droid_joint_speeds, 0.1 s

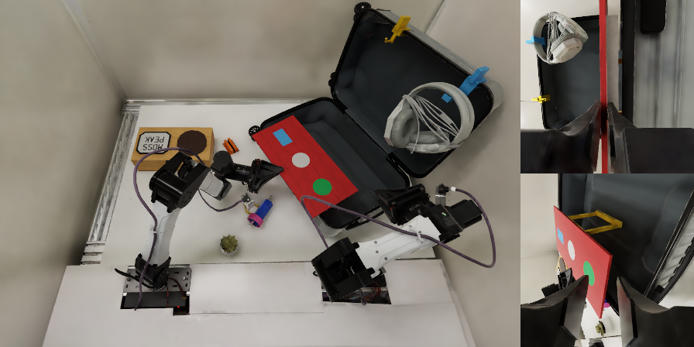R joints -69 49 48 -66 -57 6, 181 -367 216, 86 12 -50, -41 -41 -81, 33. L joints -33 129 57 82 73 82, 315 -81 142, -27 -96 5, 2 -6 -100, 6. Camera -180 5 950, 52 -2 -86, -2 -100 2

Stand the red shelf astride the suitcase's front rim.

[0.00, 0.00, 0.00, 0.00, 0.00, 0.00, 0.61, 0.00, 0.09, 0.01, 0.06, 0.00, 0.01, 1.00]
